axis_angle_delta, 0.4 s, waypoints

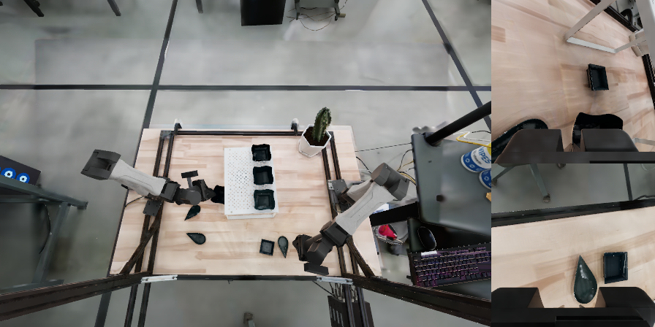R -213 -201 65, -26 41 -87, 19 91 37, 19. L 1 181 53, 48 -61 -63, -13 -76 64, 0. Camera -252 24 1051, 39 0 -92, 2 -100 0

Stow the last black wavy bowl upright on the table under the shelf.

right position: 0.2 1.1 -1.3; rotation: 0.93 -0.17 -0.33 1.7; gripper: 2.1
left position: -0.3 -1.8 -0.6; rotation: -0.18 0.69 -0.70 0.6
